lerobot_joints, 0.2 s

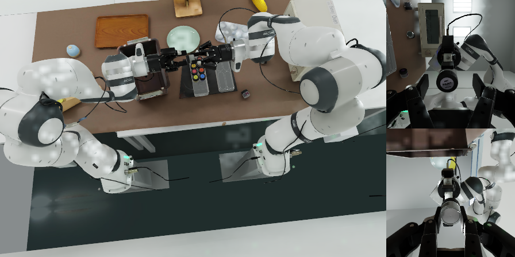R joints 15 -9 0 -150 99 96 39, 355 -43 239, -8 100 0, -100 -8 2, 33. L joints -53 -14 19 -152 -115 115 56, 357 -9 245, 8 -100 0, 0 0 100, 71. Camera -209 7 1086, 28 -2 -96, -10 -99 -1
{"right_j1.pos": 15.4, "right_j2.pos": -8.7, "right_j3.pos": -0.2, "right_j4.pos": -149.5, "right_j5.pos": 98.6, "right_j6.pos": 95.7, "right_j7.pos": 39.0, "right_grip.pos": 38, "left_j1.pos": -53.0, "left_j2.pos": -14.2, "left_j3.pos": 19.1, "left_j4.pos": -151.6, "left_j5.pos": -115.4, "left_j6.pos": 115.1, "left_j7.pos": 56.0, "left_grip.pos": 81}

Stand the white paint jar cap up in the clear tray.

{"right_j1.pos": 15.3, "right_j2.pos": -8.8, "right_j3.pos": 0.0, "right_j4.pos": -149.1, "right_j5.pos": 99.0, "right_j6.pos": 95.7, "right_j7.pos": 38.6, "right_grip.pos": 0, "left_j1.pos": -53.0, "left_j2.pos": -14.5, "left_j3.pos": 19.1, "left_j4.pos": -151.9, "left_j5.pos": -115.3, "left_j6.pos": 115.1, "left_j7.pos": 55.8, "left_grip.pos": 81}
